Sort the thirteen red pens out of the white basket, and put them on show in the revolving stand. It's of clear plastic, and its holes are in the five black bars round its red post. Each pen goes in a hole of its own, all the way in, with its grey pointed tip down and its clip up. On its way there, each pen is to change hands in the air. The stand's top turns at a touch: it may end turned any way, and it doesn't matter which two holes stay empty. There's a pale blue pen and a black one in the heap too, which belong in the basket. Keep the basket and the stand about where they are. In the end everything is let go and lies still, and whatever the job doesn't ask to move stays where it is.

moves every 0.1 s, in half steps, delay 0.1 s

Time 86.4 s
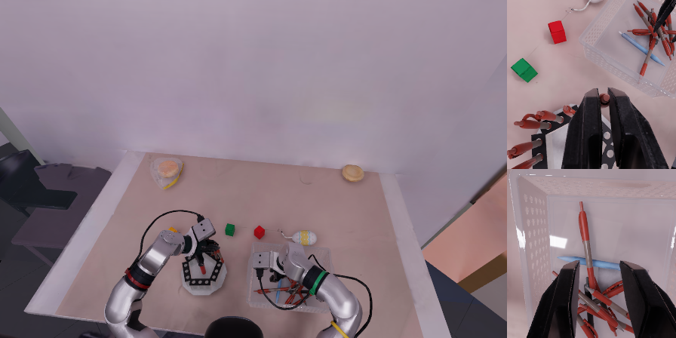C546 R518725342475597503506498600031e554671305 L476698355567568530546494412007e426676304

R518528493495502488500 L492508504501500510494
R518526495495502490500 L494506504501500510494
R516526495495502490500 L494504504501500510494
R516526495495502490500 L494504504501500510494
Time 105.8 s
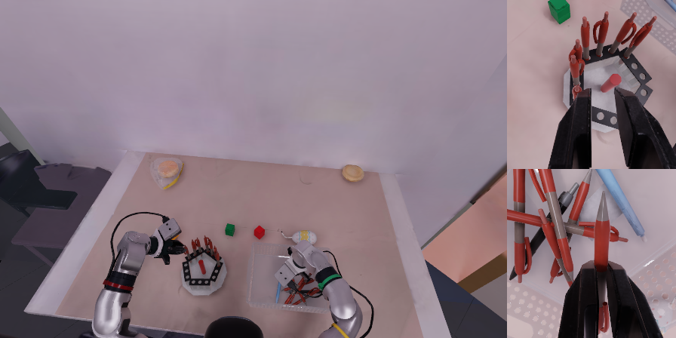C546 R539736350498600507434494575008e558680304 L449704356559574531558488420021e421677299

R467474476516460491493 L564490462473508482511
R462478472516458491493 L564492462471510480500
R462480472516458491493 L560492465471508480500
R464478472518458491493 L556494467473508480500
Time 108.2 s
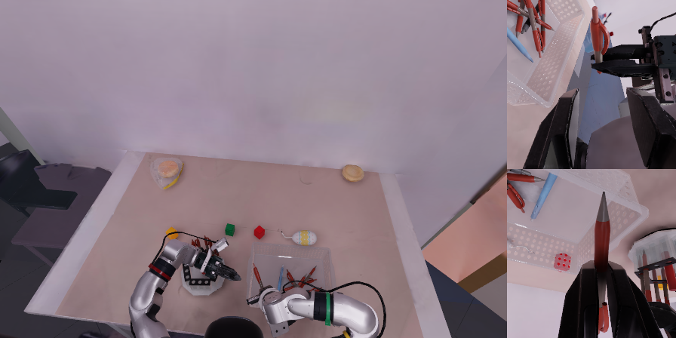C546 R510716327487586550407507463008e561667297 L494707334591527469510413452035e434688312

R492498492502492498493 L512502493494502496500
R496500494 L508500496
R498502498 L504500498
R498504498 L504498498
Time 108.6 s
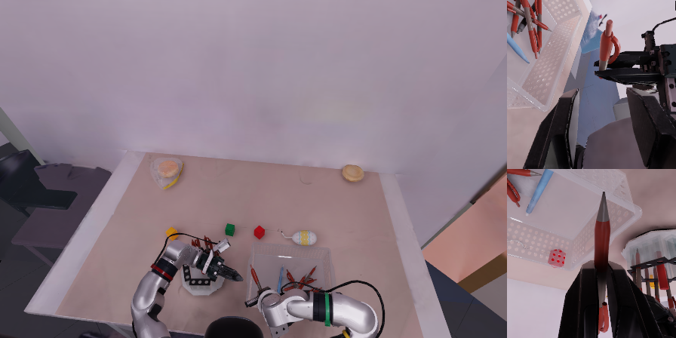C546 R509715326485585551409509459008e560667297 L495708333591525468509411455035e435689313

R498504498 L504498498
L504498496
L502498496
hold
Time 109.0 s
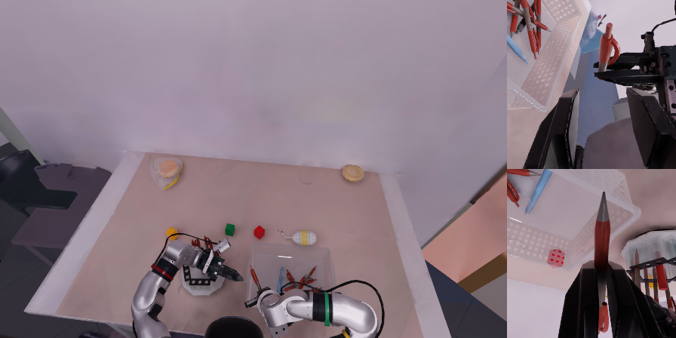C546 R509715326485585550409508459008e560667297 L495708333591525468508411455035e435689313

hold
hold
hold
L529496512500498498495
L556492525500496496495
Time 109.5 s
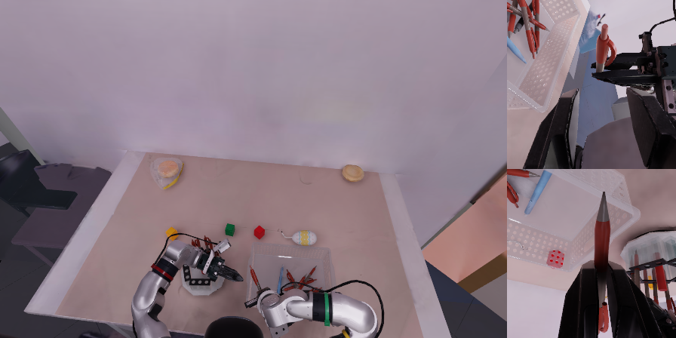C546 R509715326485585550409508459008e560667298 L496708333591524467508411455035e436689313

L548492525500494496500
L525494523500494498495
L517494517502496500495
L513496511502498500491
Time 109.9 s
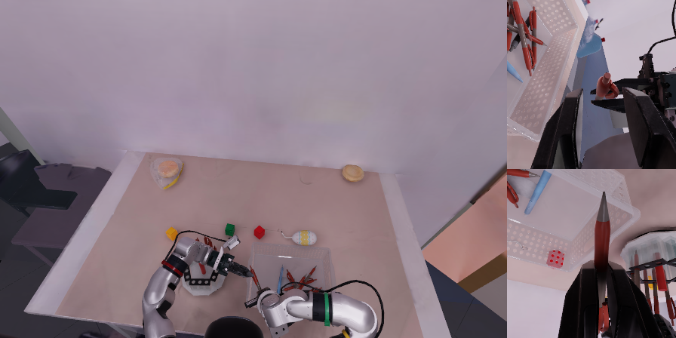C546 R509715326485585550409508459008e560667298 L503707336592522468506410456029e442689316

L502502508502498502493
L500504504
L500504502
L500504502
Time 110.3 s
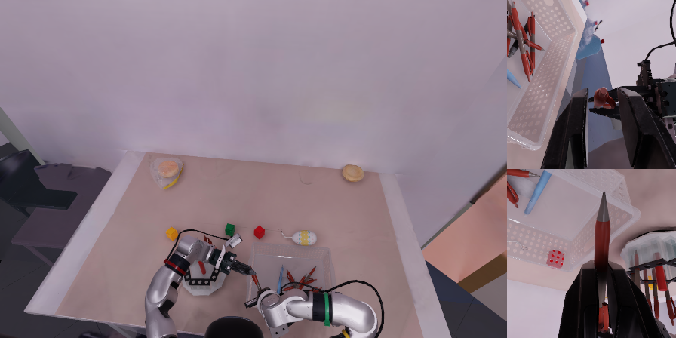C546 R509715326485585550409508459008e560667298 L505706337593522469506410456021e443689316

hold
L500502502502500502479
L500502502500500502479
L500502500500500502492
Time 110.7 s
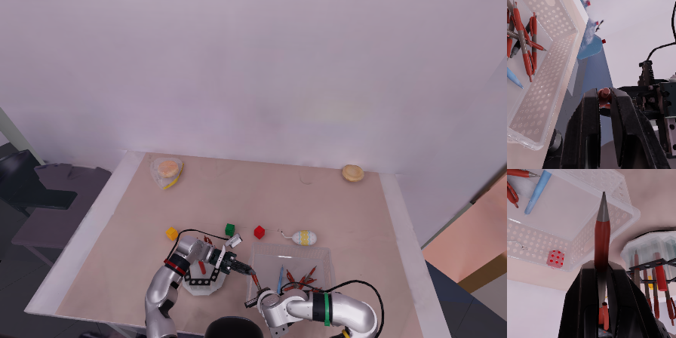C546 R509715326485585550409508459008e560667298 L505706337592522469507411455008e443689316

L500500500500500500494
L500500500500500500494
L500500500500500500494
R500500500500500500519
R500500500500500500519
R500500500500500500514
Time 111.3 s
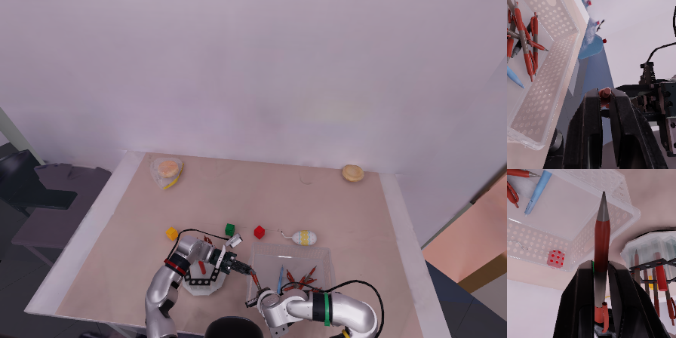C546 R509715326485585550409508459018e560667298 L505707337592523469507411455007e443689317

hold
hold
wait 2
R505474484
R510448469
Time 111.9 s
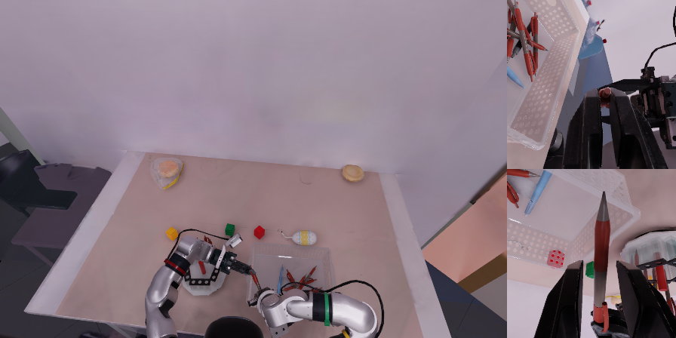C546 R509715326485585551409509459026e561667297 L505707337592523469507411455007e443688316

R524454469492514502506 L482496505512498507494
R535478478484528505506 L467492510523494517494
R542498494480536507500 L455488517531494524494
R542502504482540509500 L453484517533494524494
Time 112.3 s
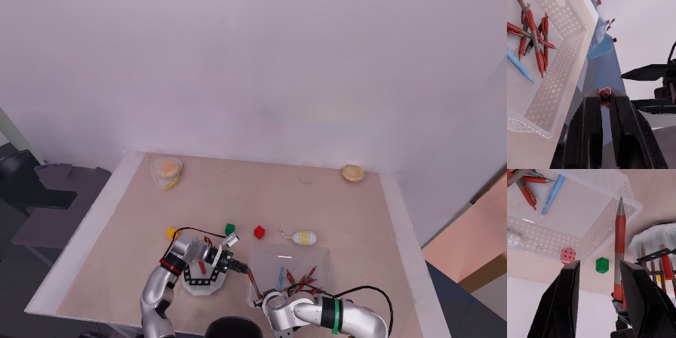C546 R513708322489586550406506468031e563664292 L501706338591531473514415448007e440686315

R545512513482542507500 L451486521533494524494
R545520517482544507500 L449490521533494524494
R545526523482544507500 L451490523533494524494
R546528527482544507500 L449490525531492524494
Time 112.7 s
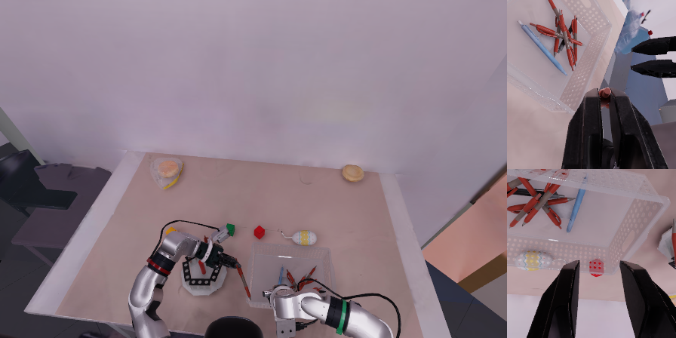C546 R521710325497590544400501491031e566665289 L492702342587548485526431433007e435680313

R548532533484544505500 L449490525531492524494
R548534535484544505500 L449490527534492526494
R548540539486544505500 L451492525534492526494
R551542543486544505500 L455494525533490524494
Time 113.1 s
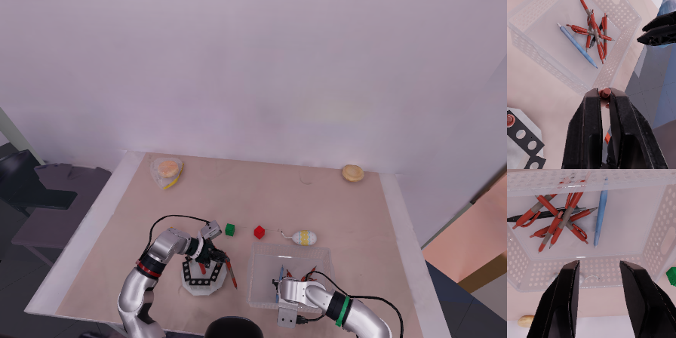C546 R529716330504594534402498517031e566668290 L484699345579561499538450422007e432675309

R551544545488542505500e491508519 L457496524533490524494
R553544545488542503500e489508521 L461494524535490524494
R552544541488540503500 L467494522533490522494
R546538535490536503500 L475498517529492518494
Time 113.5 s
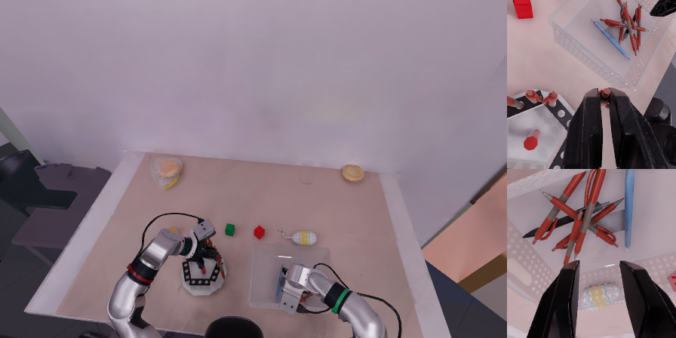C546 R537724338510597524409499541031e565670294 L476699349569571515548471417007e428673306

R538530528492530502500 L481498515525494515494
R523516517496518502500 L489498511516496507494
R517512511496514504500 L492500508512494505494
R515512509496514504500 L492502508510494505494
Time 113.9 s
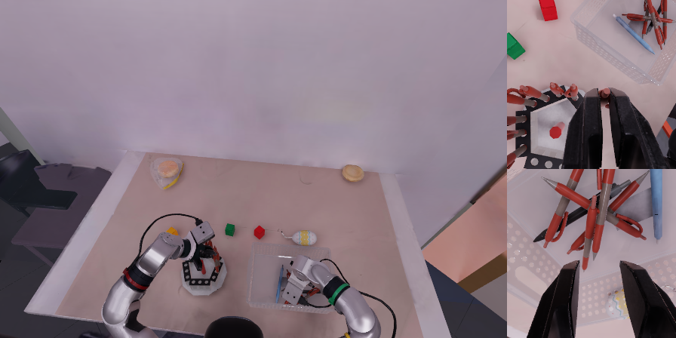C546 R544730342514597519416501555031e563673297 L474699350562574526551487415007e426673303

R515514511494514504500 L492502504510496505494
R513512509496512504500 L492502504508496506494
R510508507496510504500 L494502504508496504494
R508506506498508504500 L494502506508496502494
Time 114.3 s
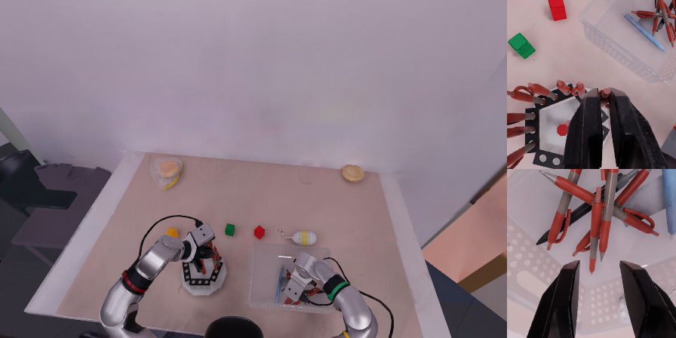C546 R547733344514598515420502560031e563674298 L473699350559575531553494415007e425673302

R508506508496508504500 L494502504506496502494
R508508508496508502500 L494498506508496502494
R504504506498508502500 L496498506506496502494
L496500504
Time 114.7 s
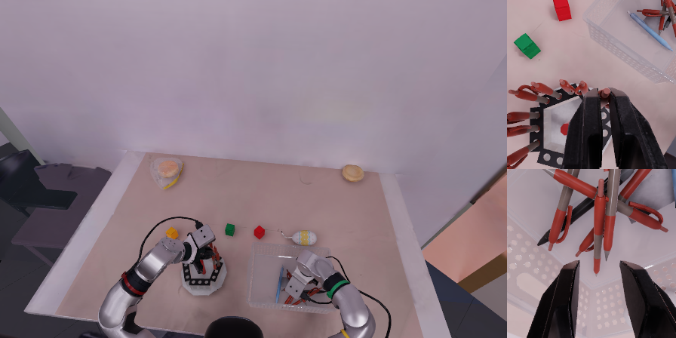C546 R549734345514598513423503564031e562675299 L473700351557575534554498416007e424673302

L496500504
L496500504
L494498504
L494498504
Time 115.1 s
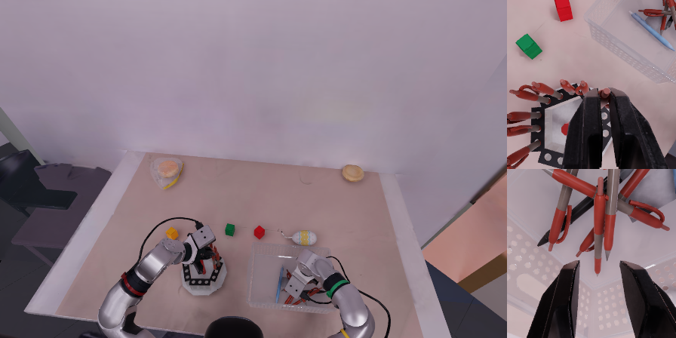C546 R549735345514598513424503565031e562676300 L473700351557574535554498416007e424674302

L496500502
hold
hold
hold
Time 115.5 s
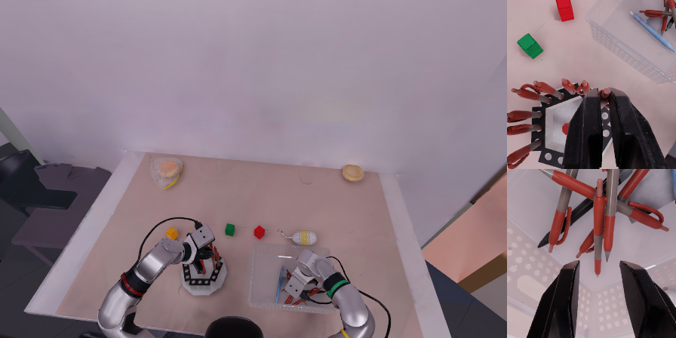C546 R549735345513598512424502565031e562676300 L472700351557574536555498416007e424674301

hold
R513514517498500502490 L506508500
R524530531496500504490 L514518499
R532540538494500504495 L514522497
R534538534494500504500 L514520495
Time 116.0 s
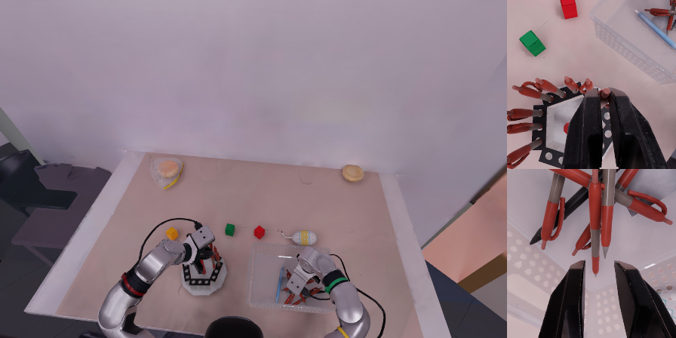C546 R550737349512599511424502566022e560678302 L472702351556575537556499417007e424675302

R530526526 L508514498
R525526513 L506510498
R518528505 L504506498
R512532499 L504506498
